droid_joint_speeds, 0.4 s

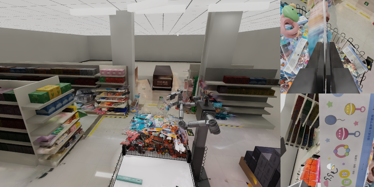R joints 157 -60 -83 -110 63 101 66, 534 -317 696, 82 51 -26, 3 -50 -87, 80. L joints -153 -111 151 -90 -34 73 -41, 489 -197 620, 35 -77 -53, -81 -53 25, 1. Camera 668 1935 1596, 14 -93 -34, -99 -15 0

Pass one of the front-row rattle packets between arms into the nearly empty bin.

[0.03, 0.00, 0.01, 0.00, 0.00, 0.03, 0.00, 0.00, 0.00, 0.00, 0.00, 0.00, 0.00, 0.00, 0.00, 1.00]
